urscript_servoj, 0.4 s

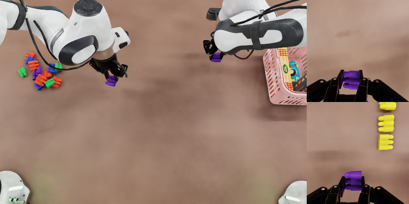R joints 21 28 6 -112 -3 139 29, 544 -240 72, -1 0 -100, 3 -100 0, 36. L joints -17 19 -23 -126 11 143 -35, 428 172 87, -1 -2 -100, -23 -97 2, 36. Camera -2 0 892, 38 1 -93, 3 -100 0
servoj([0.3649, 0.4815, 0.1074, -1.9567, -0.0588, 2.4263, 0.5003]) # right
rq_move(154) # right
servoj([-0.3054, 0.3374, -0.4032, -2.1910, 0.1834, 2.4901, -0.6037]) # left
rq_move(154) # left

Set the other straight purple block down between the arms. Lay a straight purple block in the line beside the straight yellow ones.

servoj([0.2826, 0.4799, 0.0861, -1.9723, -0.0495, 2.4443, 0.3889]) # right
rq_move(255) # right
servoj([-0.4756, 0.5173, -0.3327, -1.9477, 0.2495, 2.4208, -0.9093]) # left
rq_move(254) # left
